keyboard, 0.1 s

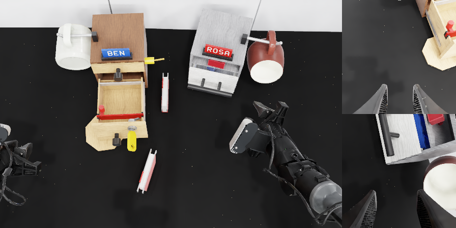R 198 787 346, -21 51 83, 36 -75 55, 40. L -306 699 231, 10 76 64, 98 2 -19, 26. Camera 884, 0 92 40, 100 0 0

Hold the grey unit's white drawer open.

R> a3 f3 w3 i1 q1 l1 x5
